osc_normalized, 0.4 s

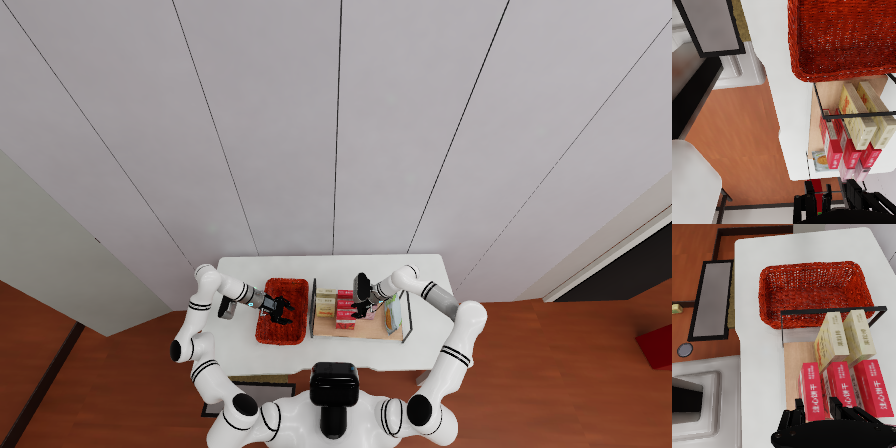R 369 -92 258, 2 43 -90, 100 -6 -1, 32. L 317 147 349, -5 -64 -77, 100 -8 0, 39. Camera -67 15 1344, 62 -3 -78, -1 -100 3

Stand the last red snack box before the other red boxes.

[-0.097, -0.202, 0.209, 0.001, 0.001, 0.005, -0.01, 0.000, 0.000, 0.000, 0.000, 0.000, 0.000, -0.29]
